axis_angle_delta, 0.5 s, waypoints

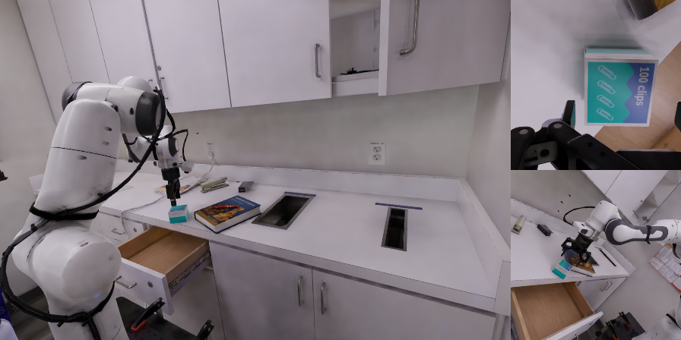R 549 322 88, -1 0 -100, -82 -57 0, 88. Camera -167 -535 492, 83 49 -27, 48 -87 -10

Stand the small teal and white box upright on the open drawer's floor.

position: 0.0 0.1 -5.6; rotation: 0.31 -0.63 -0.72 0.7
